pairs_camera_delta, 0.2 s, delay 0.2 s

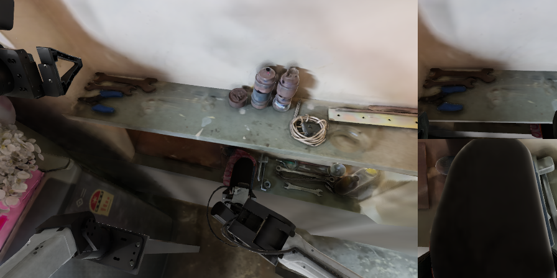R 129 214 931, 20 -53 82, 98 13 -16, 85. L -272 -133 380, 23 -49 84, 97 14 -18, 98. Camera 1013, -11 -45 -89

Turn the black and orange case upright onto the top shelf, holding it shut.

R: position x=+3 y=-1 z=+0 rotation rx=+0.6 ry=+0.1 rz=+0.4 grip=+13 | L: position x=+0 y=+0 z=+0
